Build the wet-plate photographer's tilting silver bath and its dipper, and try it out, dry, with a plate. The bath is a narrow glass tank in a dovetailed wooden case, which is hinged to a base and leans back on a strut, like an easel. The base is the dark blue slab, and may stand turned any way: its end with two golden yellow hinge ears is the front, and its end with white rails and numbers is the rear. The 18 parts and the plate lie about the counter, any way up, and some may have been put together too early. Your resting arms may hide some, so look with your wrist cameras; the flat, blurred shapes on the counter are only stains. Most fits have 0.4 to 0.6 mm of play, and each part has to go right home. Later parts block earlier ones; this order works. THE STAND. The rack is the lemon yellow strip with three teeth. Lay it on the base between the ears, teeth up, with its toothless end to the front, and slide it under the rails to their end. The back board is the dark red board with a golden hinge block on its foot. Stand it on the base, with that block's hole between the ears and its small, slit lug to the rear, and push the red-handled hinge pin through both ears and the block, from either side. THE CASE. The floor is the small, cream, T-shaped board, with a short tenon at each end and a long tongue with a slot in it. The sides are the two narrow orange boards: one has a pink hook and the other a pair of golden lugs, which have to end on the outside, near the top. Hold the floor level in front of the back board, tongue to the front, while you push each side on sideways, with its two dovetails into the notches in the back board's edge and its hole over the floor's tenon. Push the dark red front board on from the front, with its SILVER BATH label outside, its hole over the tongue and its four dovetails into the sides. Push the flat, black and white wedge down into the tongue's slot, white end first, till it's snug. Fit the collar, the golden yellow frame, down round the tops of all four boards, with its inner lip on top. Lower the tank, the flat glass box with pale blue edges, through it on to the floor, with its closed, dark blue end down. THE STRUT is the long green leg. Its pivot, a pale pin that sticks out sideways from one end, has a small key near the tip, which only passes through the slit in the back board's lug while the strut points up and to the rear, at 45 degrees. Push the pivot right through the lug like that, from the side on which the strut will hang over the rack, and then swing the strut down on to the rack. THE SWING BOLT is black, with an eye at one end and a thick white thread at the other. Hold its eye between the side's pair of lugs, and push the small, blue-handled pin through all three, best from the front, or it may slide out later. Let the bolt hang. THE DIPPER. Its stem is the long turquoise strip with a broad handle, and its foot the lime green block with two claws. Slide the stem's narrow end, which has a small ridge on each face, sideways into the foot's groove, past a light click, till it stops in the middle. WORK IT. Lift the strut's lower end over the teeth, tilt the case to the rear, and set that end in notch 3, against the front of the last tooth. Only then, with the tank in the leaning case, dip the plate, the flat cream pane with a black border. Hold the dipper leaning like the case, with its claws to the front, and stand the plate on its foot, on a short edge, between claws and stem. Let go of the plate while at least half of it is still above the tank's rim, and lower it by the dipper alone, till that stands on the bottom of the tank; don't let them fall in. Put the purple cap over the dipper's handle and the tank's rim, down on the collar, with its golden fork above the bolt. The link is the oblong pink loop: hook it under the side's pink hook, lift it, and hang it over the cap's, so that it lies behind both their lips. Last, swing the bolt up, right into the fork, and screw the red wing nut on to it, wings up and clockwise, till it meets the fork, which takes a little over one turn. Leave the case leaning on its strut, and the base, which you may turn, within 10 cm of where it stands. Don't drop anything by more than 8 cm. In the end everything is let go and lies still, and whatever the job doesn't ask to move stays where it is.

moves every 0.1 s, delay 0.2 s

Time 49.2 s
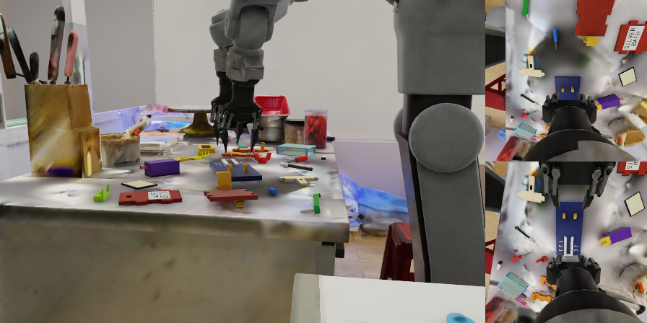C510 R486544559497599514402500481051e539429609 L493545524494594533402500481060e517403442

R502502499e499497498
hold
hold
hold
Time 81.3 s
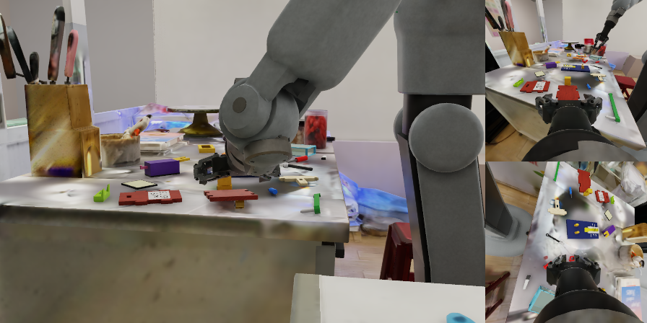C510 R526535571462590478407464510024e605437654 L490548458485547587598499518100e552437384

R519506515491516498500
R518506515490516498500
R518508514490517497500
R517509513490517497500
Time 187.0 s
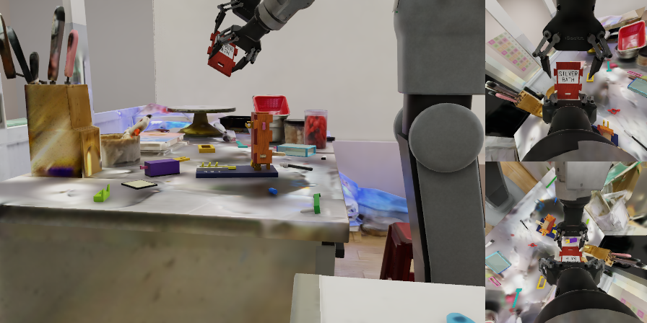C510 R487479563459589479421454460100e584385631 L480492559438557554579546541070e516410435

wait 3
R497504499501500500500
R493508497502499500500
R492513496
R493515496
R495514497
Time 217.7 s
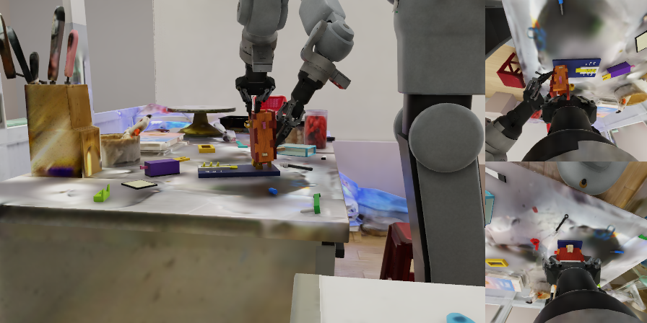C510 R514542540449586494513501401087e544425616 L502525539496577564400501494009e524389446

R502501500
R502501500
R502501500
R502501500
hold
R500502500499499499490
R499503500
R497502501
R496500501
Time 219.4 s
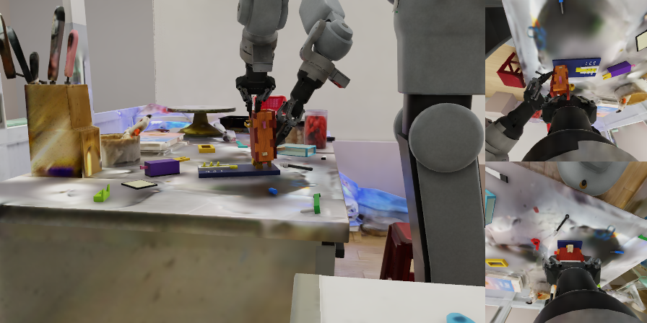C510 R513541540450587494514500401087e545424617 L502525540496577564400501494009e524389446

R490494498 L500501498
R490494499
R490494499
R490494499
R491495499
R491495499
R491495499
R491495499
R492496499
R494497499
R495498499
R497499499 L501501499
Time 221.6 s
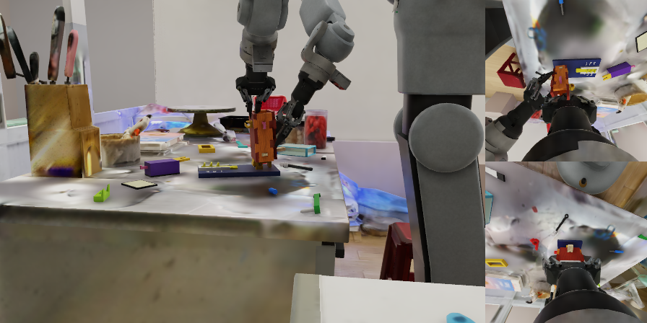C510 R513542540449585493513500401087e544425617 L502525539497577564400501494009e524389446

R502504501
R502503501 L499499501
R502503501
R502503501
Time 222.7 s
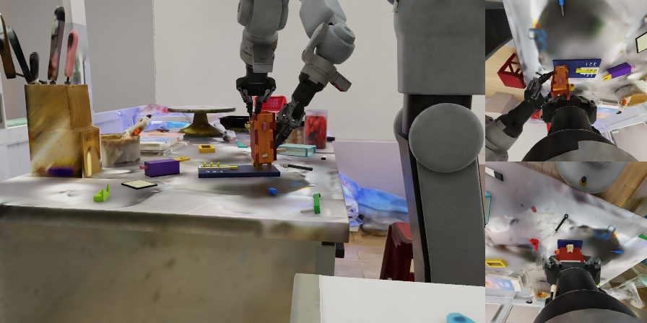C510 R513543540448585493513500401087e544426617 L502525539497577563400501494009e524389446

R502501500
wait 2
L499499500500500500514
L499500500500500500512
L499500500500500500509
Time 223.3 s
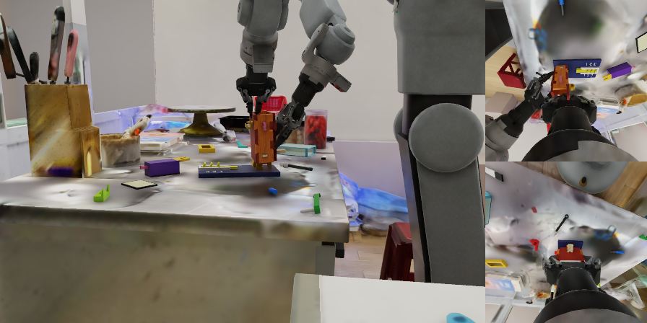C510 R513543540448585493513500401087e544426617 L502525539497577564400501494009e524389446

hold
L500494494
L501488489e509493483
R501500499 L501486487499495499500e511491480
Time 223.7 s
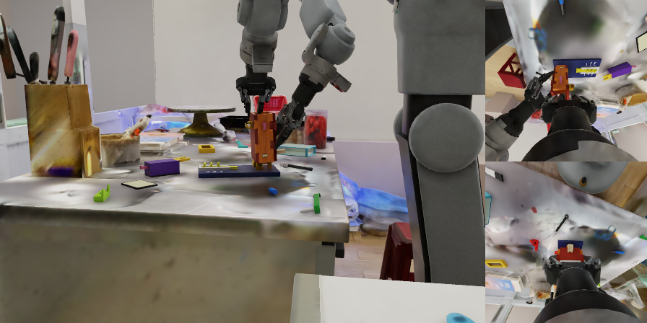C510 R513543540448585493513500401087e544426617 L502523538497577564400501494019e525387444

R502500499500500501490 L502488488500491497500
R502501500 L503492494500487496540
R503501499500500501490 L501498497499484495540
R502500499499501502490 L504499501499484495540
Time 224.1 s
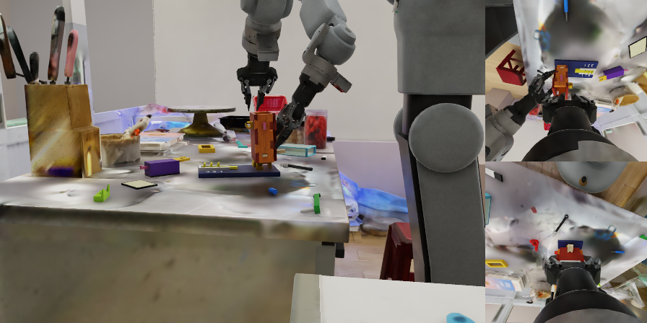C510 R514543540448585493513500401087e544426617 L501519534491577563402503481029e528385439

R503501499 L503499501499483495540
R504502500 L503499501498483495540
R502500499500500502490 L503500501496484495528
L503499503495485495513
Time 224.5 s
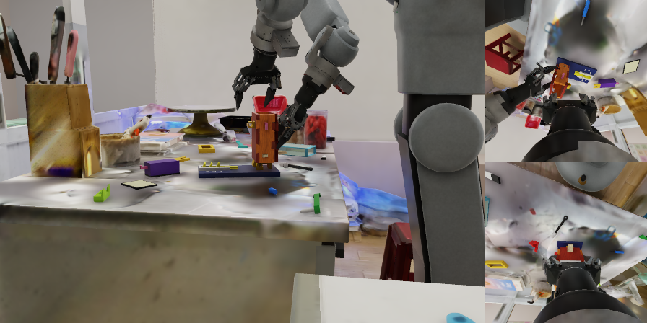C510 R515543540446584493512499401087e544428616 L500519534480579558411510456087e529384439

R503501499 L502499504495484495500
L500499504494485495500
L501500504493485494500
L498499504493485494500
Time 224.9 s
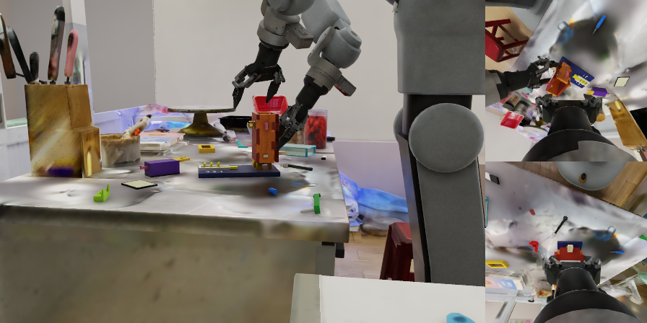C510 R515543540445583493512499401087e543428616 L500519535474586543427512432100e528383445

L498499505492486494500e494505513
L497499505492486494500e491509511
L498499507493486493500
Re502504504 L497499506493487491500
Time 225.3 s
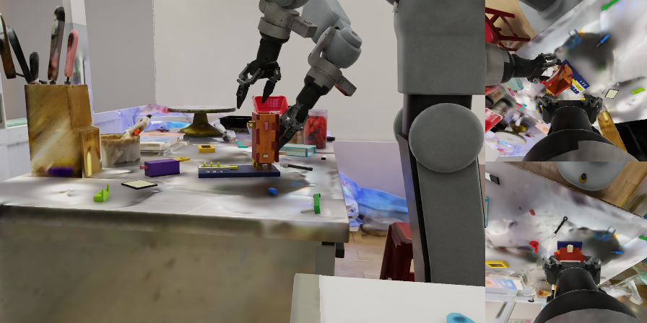C510 R515543540445583493512499401087e543428616 L500519535474592528443509418100e527383451

Re502504504 L496499506494487491500e490513511
L494499505494486491500e487518507
L498500505495486489500
L496499506496487489500
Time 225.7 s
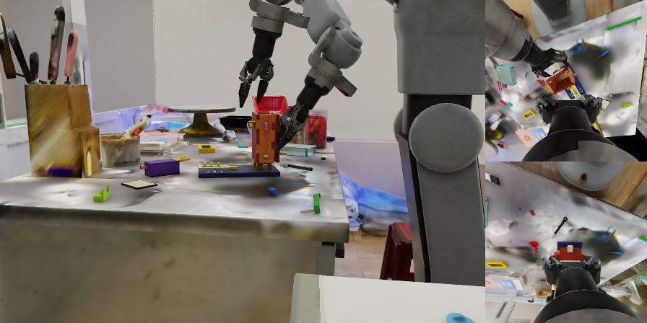C510 R515544540445583493512499401087e543429616 L500520536483598513462506408100e524387457

L495499505496487489500
L495500505496487488500e485526503
L496500505497487488500e483531499
L498500505498487486500
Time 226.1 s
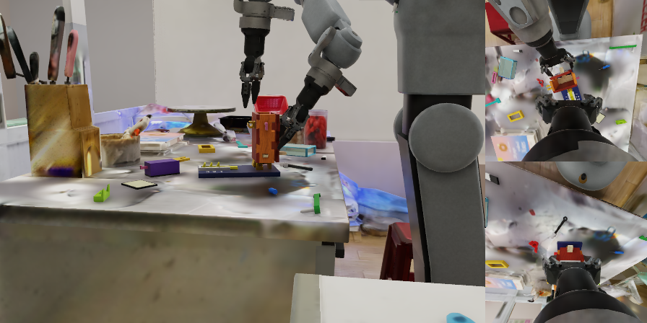C510 R515543540445583493512499401087e543429616 L500519537498600504481503402100e520393461

L497499505498488486500
L495500504499488487500
L496501503499489486500e489528500
L497502503500490486500e489530500
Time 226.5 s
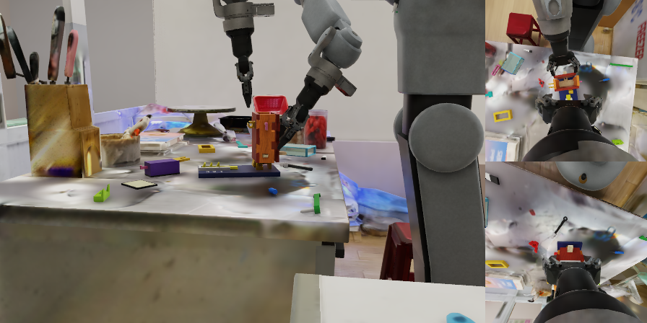C510 R515543540445583493512499401087e544429616 L501520538521598501501501400100e515405462

L498503504501490486500
L499508502500494493500
L501515502
L507516502
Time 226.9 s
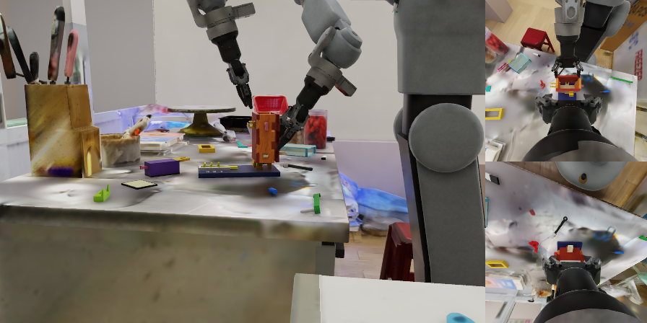C510 R515544540445583493512499401087e544429616 L500522539534594504512500401100e512413463

L507515500
L505512500
L504507499
L504506499
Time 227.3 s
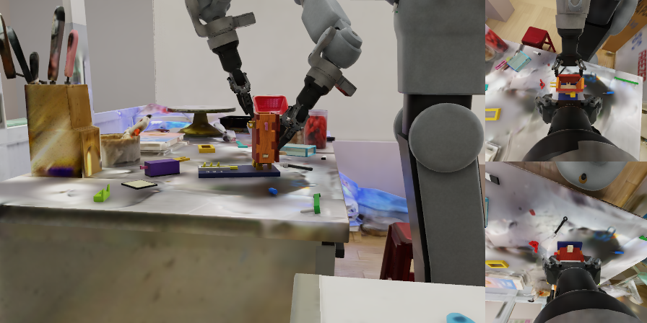C510 R515544540445583493512499401087e544429616 L502527539534594504512500401100e511415464

L503507500
L503507499e498509497
L503506499e498509497
L504505501
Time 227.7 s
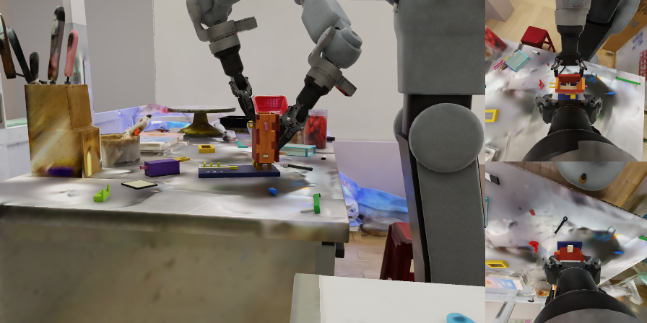C510 R515544540445583493512499401087e544429616 L503530539534594504512500401100e511416464

L503505501
L503505501
L502503500
hold
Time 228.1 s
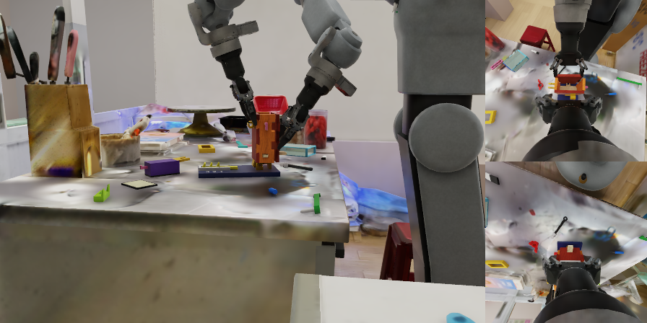C510 R515544540445583493512499401087e544429616 L504531539534594504512500401100e511418463

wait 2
L503505499
R499500500 L504508499
R499500499500501501490 L505509498499501499500
L504507498
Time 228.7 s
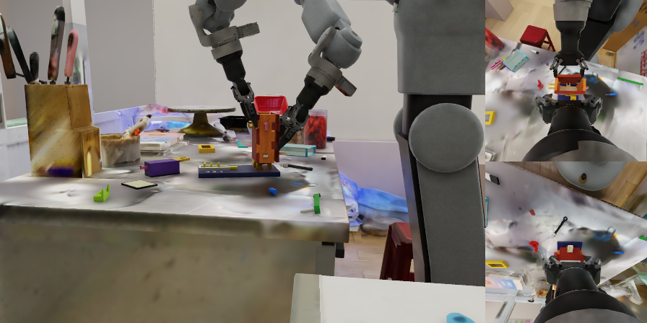C510 R515544540445583493512499401087e543429616 L505533539534594504512500401100e510419463

L502505499
L501504499500501500500
R499500499500501501490 L502505499e499508496
R498500499 L503505500e498509496
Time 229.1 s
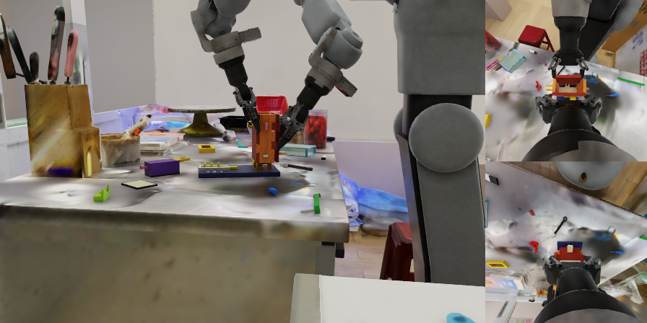C510 R515544540444583493511499401087e543430616 L506535539535594503511499401100e510420464

R499501499500502501490 L503504501
L501502500500500500460
L500501500500500500460
L500500500500500500460
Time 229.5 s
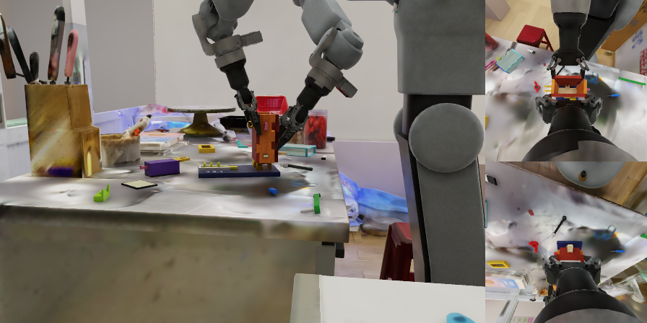C510 R515544539443582494510500400087e542430615 L506537538535594503510499401089e510422463

L500500500500500500460
L500500500500500500460
L500500500500500500460
hold
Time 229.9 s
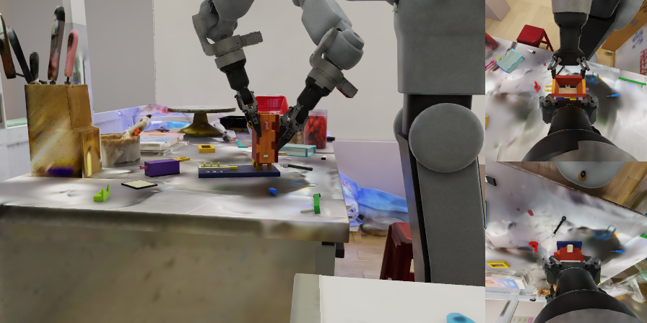C510 R515544539443582494509500400087e542431615 L506537539535594503510499401087e510423463

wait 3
R499500500
R498499500
R497499500
R497500500
R497500500
R497499500
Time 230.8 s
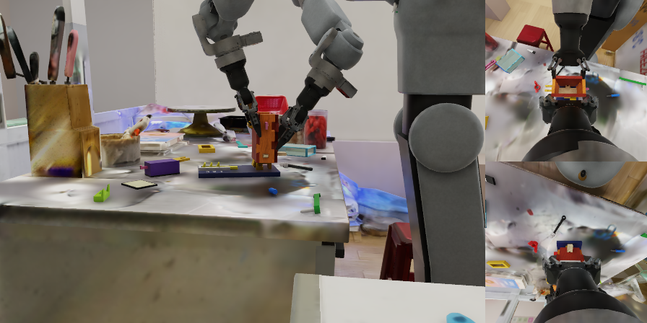C510 R514544539443582494509500400087e542431615 L506537539535594503510499401087e510423463

R497499500
R496499500
R495499500
R495499500
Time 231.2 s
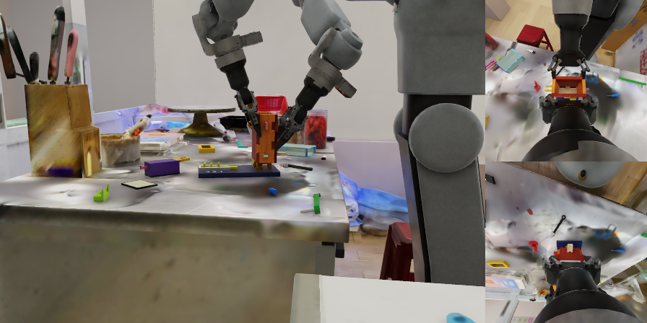C510 R514544539443582495509500400087e542431615 L506537539535594503510499401087e510423463

R500500500
hold
hold
hold
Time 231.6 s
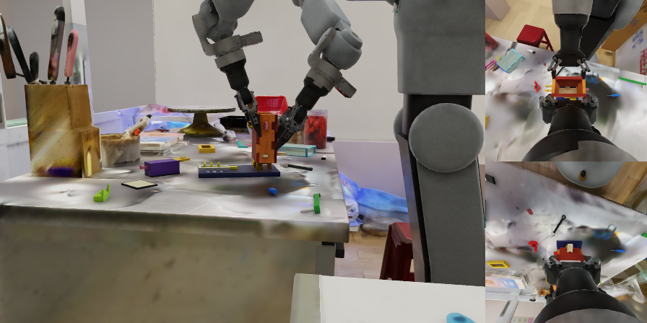C510 R514544539443582495509500400087e542431615 L506537539535594503510499401087e510423463

hold
R500499501
R502499501499500502490
R502499501
R503501501
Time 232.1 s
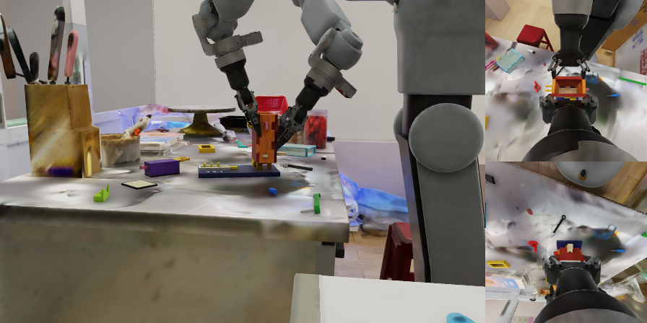C510 R514543539442581494509499400087e542431615 L506537539535594503510499401087e510423463

R503501501
R503501501
R503501501
R502501501
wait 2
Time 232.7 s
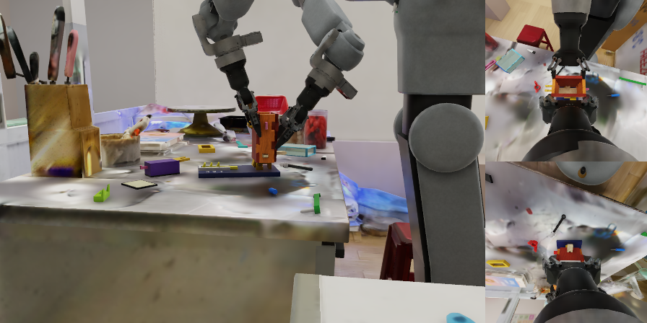C510 R514543539441581494509499400087e542431615 L506537539535594503510499401087e510423463

hold
R500500500
R499500500
R497499499
R496499500
R495499500
R495499500
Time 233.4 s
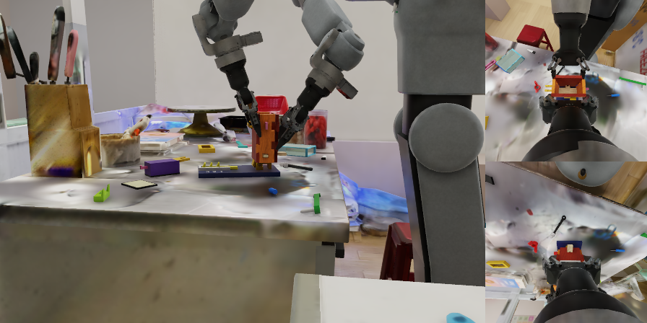C510 R514544539442581494509499400087e542431615 L506537539535594503510499401087e510423463

R495499500e501504503
R495499500e502504503
R494499500
R494498500
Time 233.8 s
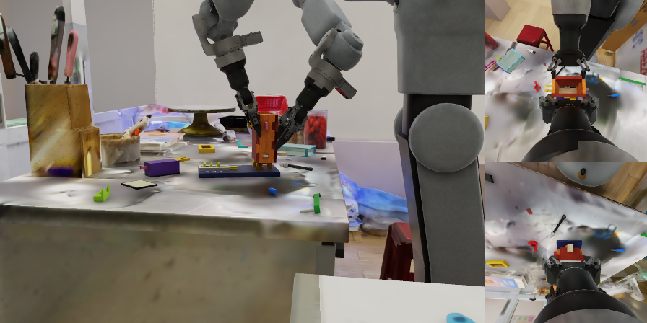C510 R514544539442581494509499400087e543431616 L506537539535594503510499401087e510423463

R493498500
R492498500500500500490
R492498500
R500500500500500500490
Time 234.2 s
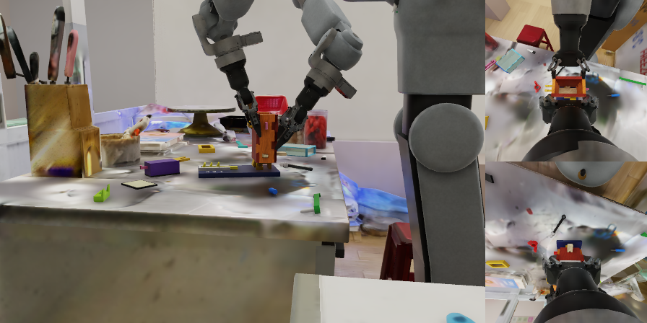C510 R514544539443582494510499400087e543432616 L506537539535594503510499401087e510423463

hold
hold
hold
R500499500500499501490 L500500500500500500506
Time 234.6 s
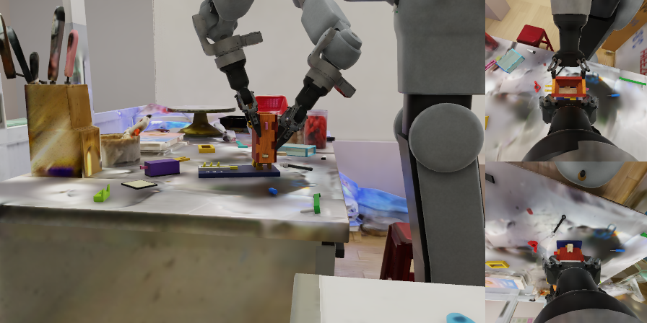C510 R514544539443582494510499400087e543431616 L506537539535594503510499401087e510423463

R500499500500498502490
R501499500500497502490
R502499500500497503490
R500499500500498502490
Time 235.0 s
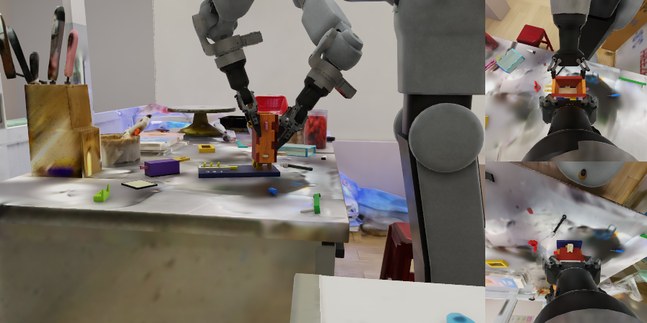C510 R514544539442581493512499401087e543431616 L506537539535594503510499401087e510423463

R499500500
R498500499
R496499499
R497499500
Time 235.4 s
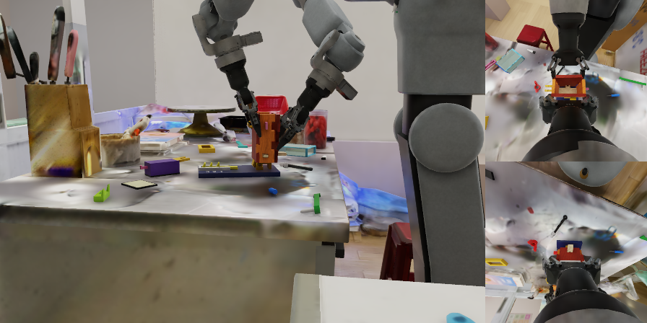C510 R514544539441580492513499401087e543431616 L506537539535594503510499401087e510423463

R497499501
R497499502
R497499502
R496499502
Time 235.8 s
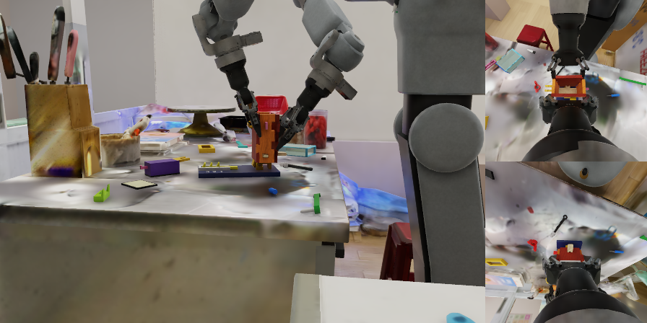C510 R514544539441581492513499401087e543431617 L506537539535594503510499401087e510423463

R495499501500501501490
R495498501
R494498501500502501490
R494499501500503501490
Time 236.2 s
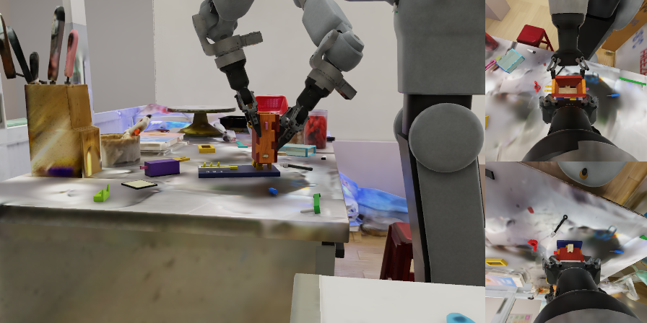C510 R514544540442581492513499401087e543431617 L506537539535594503510499401087e510423463

R495499501
R496500501
R496500500501501499490
R496499500
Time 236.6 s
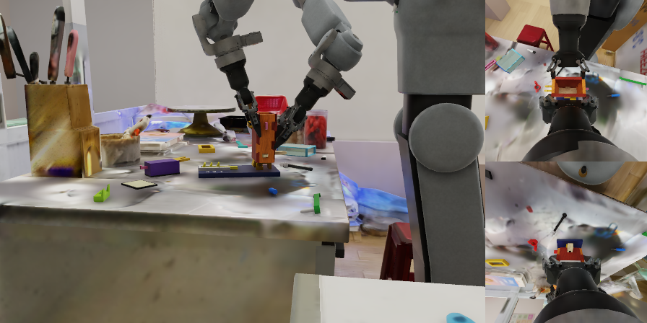C510 R513543540441580493510499401087e543431616 L506537539535594503510499401087e510423463

R495499500501500499490
R495499500 Le499503496
R494499500500499499490 Le499503496
R495499500
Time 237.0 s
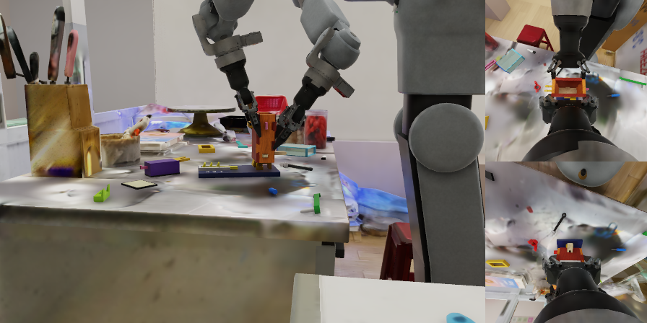C510 R512543539443582494509500400087e543431616 L506537539535594503510499401087e510423463

R495499500
R496499501
R496499501
R497499500
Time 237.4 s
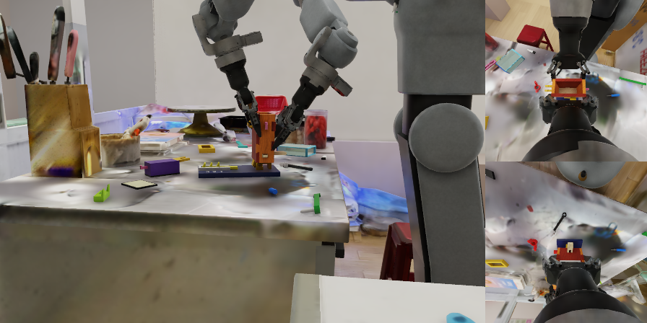C510 R512543539444583494510500401087e543431616 L506537539535594503510499401087e510423463

R497499500
R497499500
R497499500
R497499500500500499490
R497499500500500498490
R497498500
R497498500
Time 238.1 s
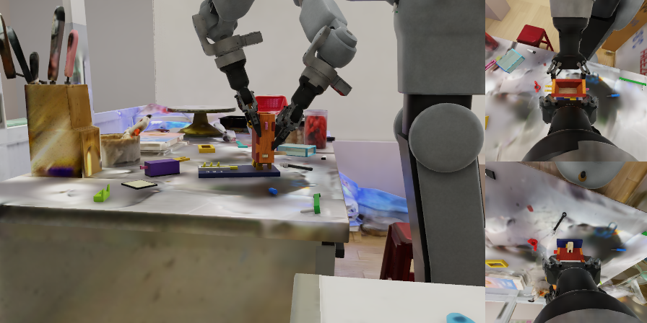C510 R512543539446584494510499401087e544430617 L506537539535594503511499401087e510424463

R497499500
R497499500
R497499500
R497499500
R497498500
R497499500
R498499500500500500514 L500500500500500500514
R498499500500500500513 L500500500500500500513
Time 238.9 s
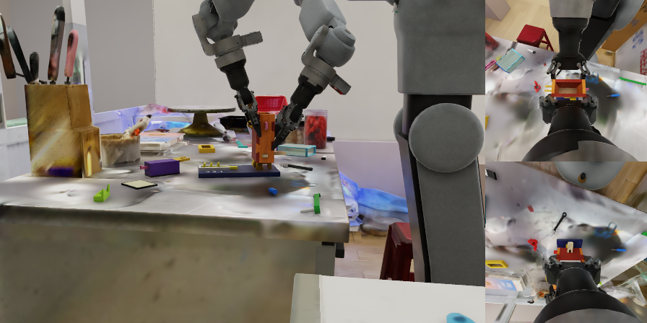C510 R512543539446584494510499401087e544430617 L506537539535594503511499401087e510424463

R499499500500500500511 L500500501500500500510
R503501500 L499499501
R506496500e499492497 L496493500
R509491501e500488498 L494486500
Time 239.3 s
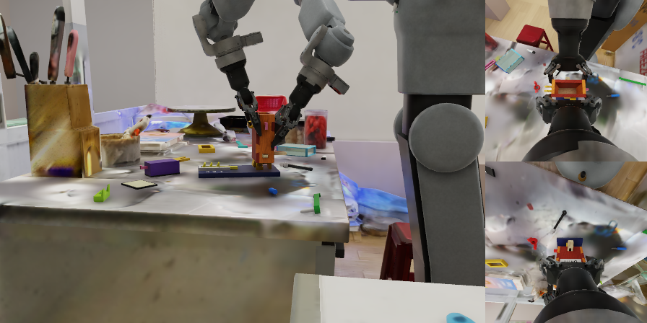C510 R511543539446584494510499400098e544429617 L507537538535594502510499401099e510423463

R514482500 L490477501
R520475501 L488472501
R518476513 L488474500501498500500
R514481525500499499500 L490479499502496500500
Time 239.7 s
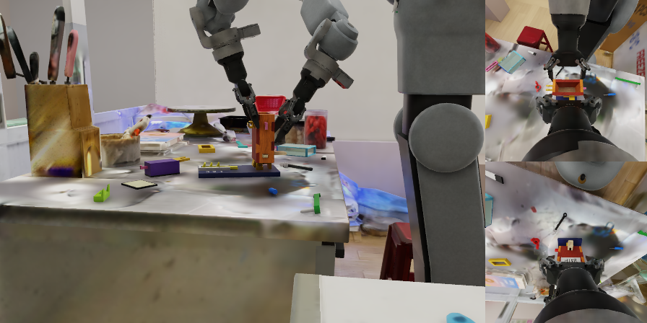C510 R516535541446584494510499400098e548423620 L504528538535594502510498401099e510420461

R512486531501500498500 L492482498502495500500
R508487531500500498500 L495488497502492499500e503488489
R506488533500500498500 L497494496503489498500e503490484
R505489535501500498500 L496498491503488498500
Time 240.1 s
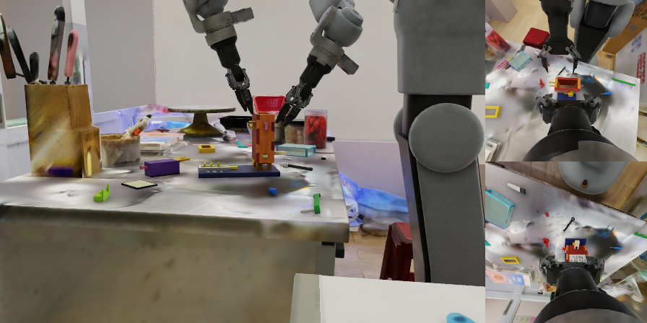C510 R519530550448585494511499401098e558417629 L501522538536593508518501402099e511417457

R503490534 L497500490503488498500
R500491535500500499500 L499501490503488497500
R499492535500501498500 L500501490503488497500
R496493536 L499503489503488497500
